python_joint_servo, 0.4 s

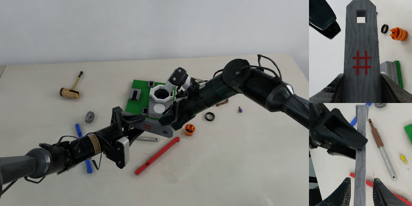R joints 26 96 -72 44 58 -50, 282 -19 225, 3 68 -73, 83 -42 -36, 28. L joints -14 94 -25 46 -55 53, 289 55 178, 51 -82 -27, -37 8 -93, 40. Camera -2 27 714, 56 -3 -83, -5 -100 0
right.servo_j([0.461, 1.671, -1.250, 0.772, 1.021, -0.869])
right.gripper.move(0.028)
left.servo_j([-0.246, 1.649, -0.442, 0.807, -0.960, 0.930])
left.gripper.move(0.040)

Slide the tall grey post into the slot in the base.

right.servo_j([0.487, 1.684, -1.229, 0.786, 0.980, -0.869])
right.gripper.move(0.029)
left.servo_j([-0.247, 1.648, -0.441, 0.807, -0.960, 0.927])
left.gripper.move(0.028)
